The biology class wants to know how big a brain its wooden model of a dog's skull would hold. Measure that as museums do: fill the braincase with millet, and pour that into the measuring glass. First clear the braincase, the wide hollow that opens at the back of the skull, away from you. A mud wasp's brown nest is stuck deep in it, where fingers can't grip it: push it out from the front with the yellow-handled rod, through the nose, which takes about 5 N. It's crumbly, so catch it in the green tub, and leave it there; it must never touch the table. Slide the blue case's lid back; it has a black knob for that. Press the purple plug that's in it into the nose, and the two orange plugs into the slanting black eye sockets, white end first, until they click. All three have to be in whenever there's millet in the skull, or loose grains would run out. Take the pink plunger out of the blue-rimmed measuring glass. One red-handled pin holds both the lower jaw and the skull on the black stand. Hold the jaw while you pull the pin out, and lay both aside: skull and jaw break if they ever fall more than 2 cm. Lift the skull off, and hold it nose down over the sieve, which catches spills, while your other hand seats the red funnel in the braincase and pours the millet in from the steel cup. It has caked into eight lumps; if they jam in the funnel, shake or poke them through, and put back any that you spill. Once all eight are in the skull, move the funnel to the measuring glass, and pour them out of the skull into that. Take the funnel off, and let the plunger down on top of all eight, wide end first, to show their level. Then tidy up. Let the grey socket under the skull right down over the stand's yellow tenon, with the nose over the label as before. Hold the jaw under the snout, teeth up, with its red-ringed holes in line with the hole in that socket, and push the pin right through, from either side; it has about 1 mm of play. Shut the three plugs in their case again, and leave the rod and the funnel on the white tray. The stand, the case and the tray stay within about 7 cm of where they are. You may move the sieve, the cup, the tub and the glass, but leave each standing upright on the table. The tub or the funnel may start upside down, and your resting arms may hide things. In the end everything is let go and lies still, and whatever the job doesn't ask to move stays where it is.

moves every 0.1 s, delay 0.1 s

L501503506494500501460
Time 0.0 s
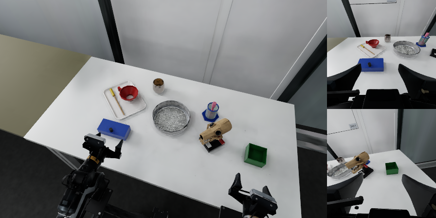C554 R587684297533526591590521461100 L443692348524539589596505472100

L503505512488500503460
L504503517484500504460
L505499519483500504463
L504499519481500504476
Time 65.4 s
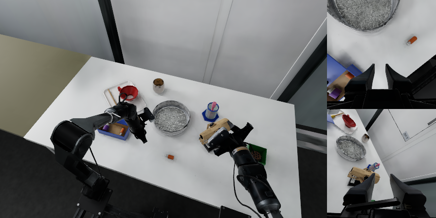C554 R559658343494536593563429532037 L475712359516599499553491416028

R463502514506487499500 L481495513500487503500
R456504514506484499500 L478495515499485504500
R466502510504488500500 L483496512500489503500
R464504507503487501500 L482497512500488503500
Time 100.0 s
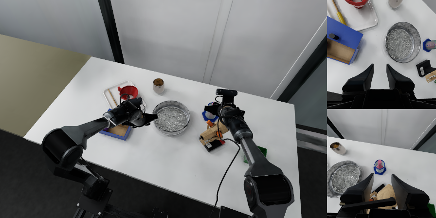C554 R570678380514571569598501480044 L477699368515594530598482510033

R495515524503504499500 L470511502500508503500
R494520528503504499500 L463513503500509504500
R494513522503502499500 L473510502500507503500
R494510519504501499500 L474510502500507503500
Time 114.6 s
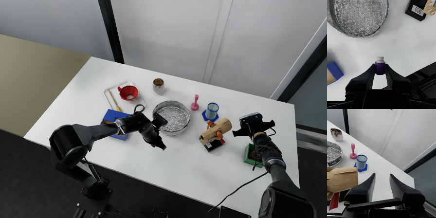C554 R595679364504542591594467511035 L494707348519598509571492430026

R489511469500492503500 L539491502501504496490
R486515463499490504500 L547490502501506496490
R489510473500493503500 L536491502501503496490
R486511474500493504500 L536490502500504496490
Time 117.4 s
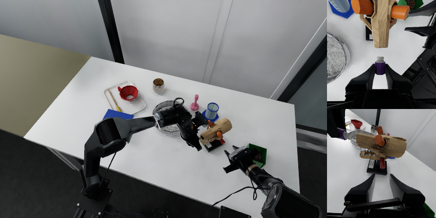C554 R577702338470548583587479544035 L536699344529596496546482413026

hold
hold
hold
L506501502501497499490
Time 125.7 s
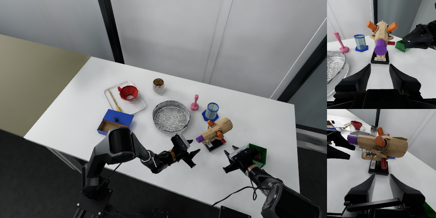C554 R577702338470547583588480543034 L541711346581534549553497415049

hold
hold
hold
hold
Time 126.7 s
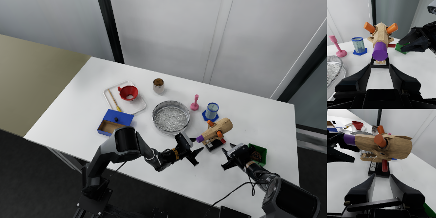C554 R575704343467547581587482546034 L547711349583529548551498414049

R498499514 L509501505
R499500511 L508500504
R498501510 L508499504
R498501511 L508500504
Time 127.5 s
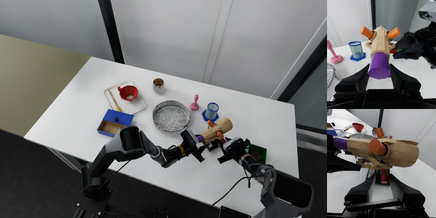C554 R572705350464546581586483548034 L553710353584525548550498414049

R501501506 L503504501
R503500504 L501504500
R503500503 L500504499
R503500503 L500504499
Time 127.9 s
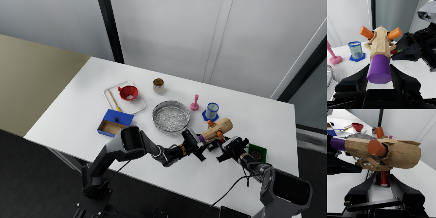C554 R571705351464546581586482548034 L554710354584525548550498414049

R503500503 L500504499
R503500503 L500504499
R502500502501501499473 L499503499499500501477
R501500501501501499473 L500502500499500500477
R501500500500500500487 L500501500500500500488
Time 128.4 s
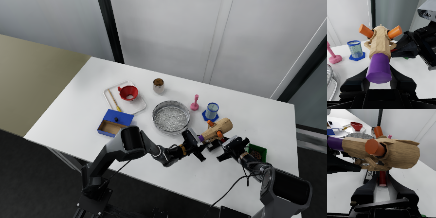C554 R572705352465546582586481547018 L554710354584527548550497414034

R500500500500500500492
R500500500500500501492
R500500499500500500492
L500501500500500500506
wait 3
R501500497
R502500494 L499500500
R503500493
R505500491
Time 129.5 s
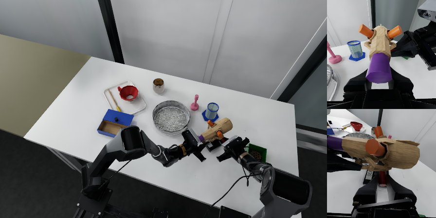C554 R572705352465546582586481547016 L554710353584526548550498413030

R506500489
R506500489
R505500492
R503500494
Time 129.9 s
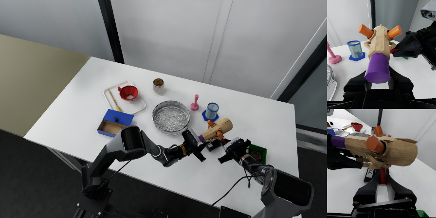C554 R573705350465545582586482547016 L555710353584526548550498413030

R502500495
R502500496
R502500496
R502500496
R502500497
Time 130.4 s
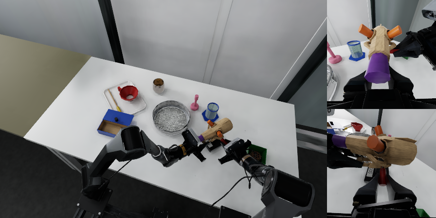C554 R574705349465545582586482547016 L555710353584526548550498413030

R501500498
hold
hold
hold
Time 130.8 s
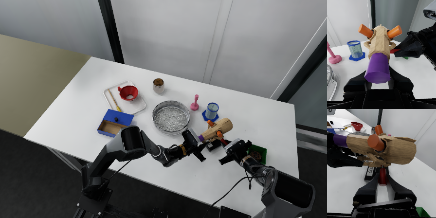C554 R574705348465546582586481547016 L555710353584526548550498413030

hold
R504500494
R507500488
R510500483
R511500482
R511500482
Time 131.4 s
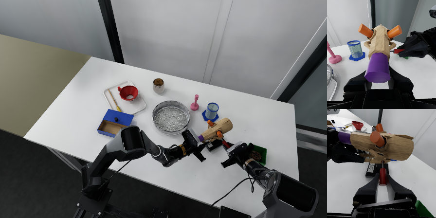C554 R576706344466547582586481547016 L554711353584527548550498413030

R511497484
R509498482498501504490 L497500498
R508501479495502507490 L492503495
R508510476491505511490 L482504490
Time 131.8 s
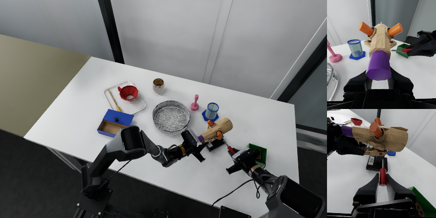C554 R581707337468549581587483545016 L553712353583528548550498413030

R508518474488507513490 L475503485
R505527481489506512490 L469501482499498498500
R503536488490506511490 L466498482498496498500
R500529494493504507490 L476495488499496497500
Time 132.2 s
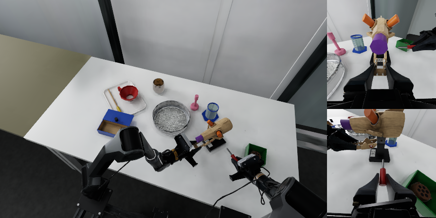C554 R584713330467555577591498540016 L544715349582530548550499414030

R500525499497502504490 L474495493498491499500
R500524502 L469496495496486500500
R500520503 L472497496496487500500
R500511504 L469499496496485501500
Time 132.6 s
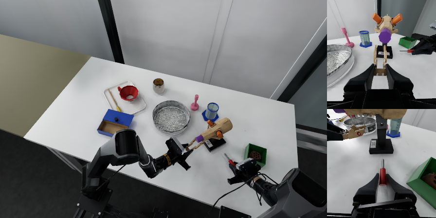C554 R584723328466558574592504539016 L533716346576534555559498419030

R500506504 L465500495496484502500
R499504504 L467500494496485503500
R500502504 L464501493495486503500
R500500504 L461502490495486504500
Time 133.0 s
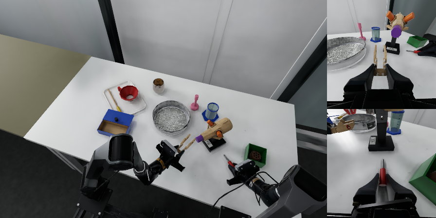C554 R584726328466558574592503539016 L522716344565539565572496430030

R500500504 L459503488495486504500
R500500504501502502519 L461507488496487504500
R500500504501502502519 L467510488496489504500
R500500503501501501513 L473510489497491503500
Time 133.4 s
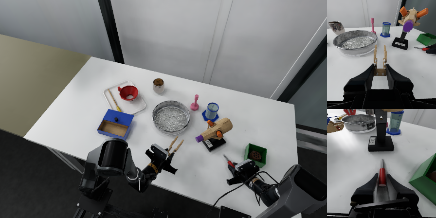C554 R585726328467557575592504538027 L509718341553545572581497442030

R499499502 L480508491498493502500
R499499502 L488510495498495500500
L494513498
L497514499
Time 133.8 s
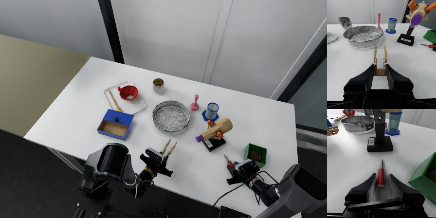C554 R585726329467557575593504537033 L503721339546548574585498448030

L499511499
L501508499
L503507498
L504504498
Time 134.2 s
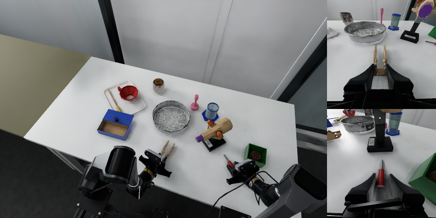C554 R585725329467557575593504538033 L501725339544549575587498450030

L504504498
L505504498
L505502498
L505500498
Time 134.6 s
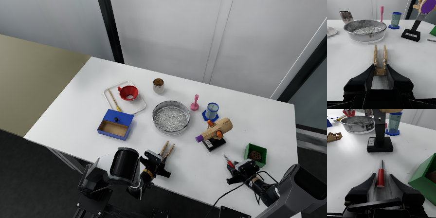C554 R585725329467557575593504538033 L501727339544549575587498450030

L505500497501502499520
L505500497501502499520
L505500498501502499511
L505500498
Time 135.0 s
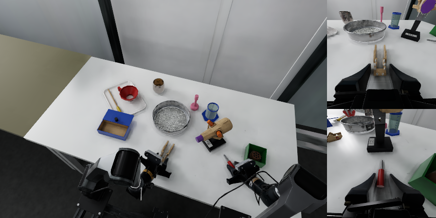C554 R585725329467557575593504538033 L501727339545549575586498450048

L504499498
L503499499
L502499499
hold
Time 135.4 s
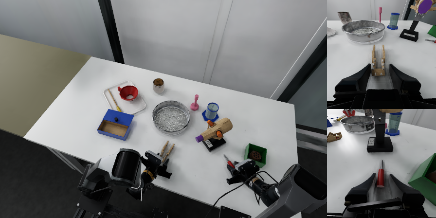C554 R585725329467557575593504538033 L502727339546548575586498449049

hold
hold
hold
R503490492 L496491493
R507481484 L491481485
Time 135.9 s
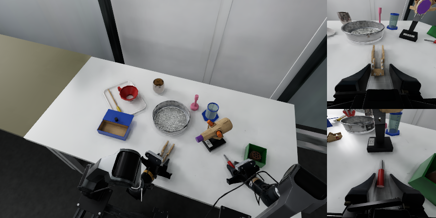C554 R585725329467556576593504537033 L502727338547548575585497448049

R515466478501504500540 L489466475499501499477
R519458475502507500540 L486459470499502499477
R525463482502511499540 L499467478493503502489
R529471492503514498524 L513479488488504506500
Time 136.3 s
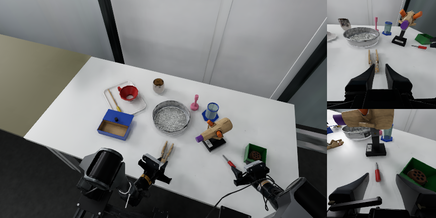C554 R591714324472554580595502532074 L502715329551545573584493446027

R526479499503513497511 L518489494487504507500
R528482502503514495500 L525495504487505506500
R533484505502515494500 L529498514487505506500
R538485506501517493500 L533499520487505506500
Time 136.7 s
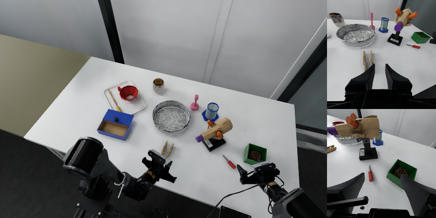C554 R599706324484551584598498520091 L509710329550557565583490445027

R541485506501517493500 L533496523489507504500
R540485506501517493500 L530494527491508503500
R539485506501517493500 L527493530493508502500
R528489504500512495500 L519495519496507501500
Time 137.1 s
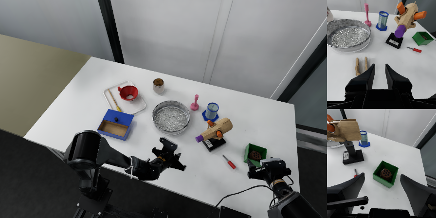C554 R611702326503550586600491502091 L519709338550566556581486443027

R527489504500512495500 L515496521497507501500
R530487504500513495500 L514496526497507501500
R535484505500516495500 L515494535497507501500
R526488503500512496500 L512495524498506501500
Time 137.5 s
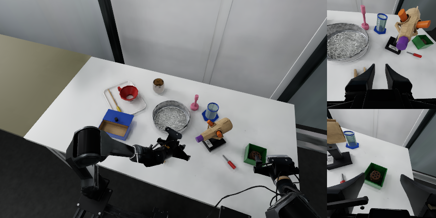C554 R619699328517550585598486489091 L524708348552568551579484441027

R525488503500513497500 L508495524498507501500
R527486504500514497500 L506494529498507501500
R531483505500516497500 L506493536499507500500
R524487502500512498500 L505494525499506500500
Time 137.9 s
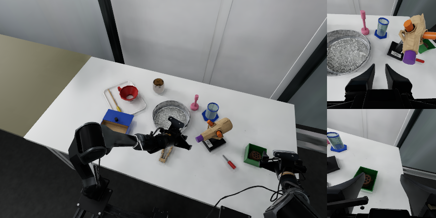C554 R628696329530549582596484475091 L527706359554569548576484437027

R521488502500512499500 L502495525499506500500
R521487503500514500500 L500494529500507500500
R524485504500516500500 L497493536500506499500
R519487501500512500500 L498494526500505500500
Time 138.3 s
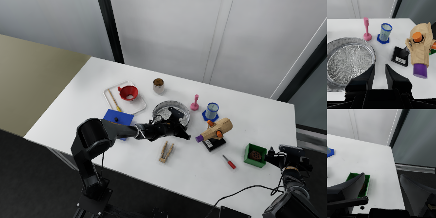C554 R635693331541549577591484462091 L527704369556569546574484435027

R516489501500512502500 L496494525501506500500
R514489503500512504500 L493494528501506500500
R514488504500513505500 L490493535501507500500
R511490502500510504500 L493494525500505500500
